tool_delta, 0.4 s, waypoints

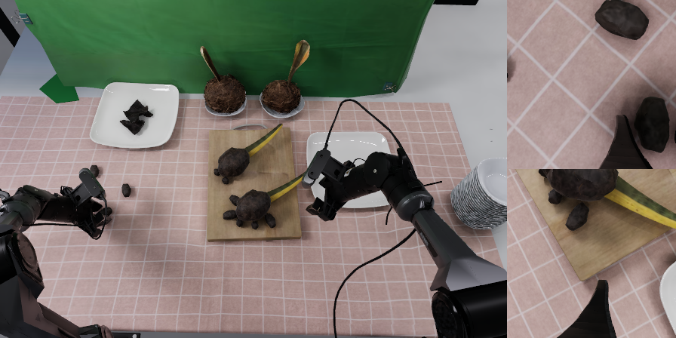R 161 729 348, -37 91 20, 48 0 88, 70. L -370 846 352, 27 92 30, 65 5 -76, 39. Camera 863, 2 87 50, 100 -2 0

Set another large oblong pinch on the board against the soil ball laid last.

R500500500500500500501 L500500500500500501468
